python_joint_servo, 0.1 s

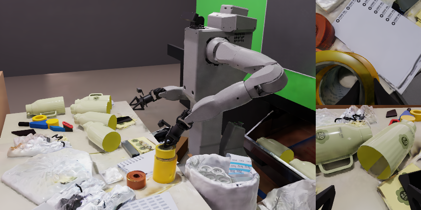R joints 31 -3 -3 126 -5 -26 0, 444 -252 180, 93 -1 -36, -2 -100 -2, 89. L joints 18 89 -55 -120 70 25 0, 430 351 170, 44 -34 -83, -57 -82 3, 17. Camera 970 1699 925, -32 -88 -34, -94 34 0
right.servo_j([0.545, -0.049, -0.059, 2.202, -0.091, -0.454, -0.005])
right.gripper.move(0.089)
left.servo_j([0.319, 1.556, -0.965, -2.087, 1.230, 0.442, -0.006])
left.gripper.move(0.017)

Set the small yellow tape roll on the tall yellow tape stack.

right.servo_j([0.548, -0.050, -0.061, 2.199, -0.092, -0.449, -0.003])
left.servo_j([0.316, 1.537, -0.970, -2.071, 1.226, 0.443, 0.001])
left.gripper.move(0.000)
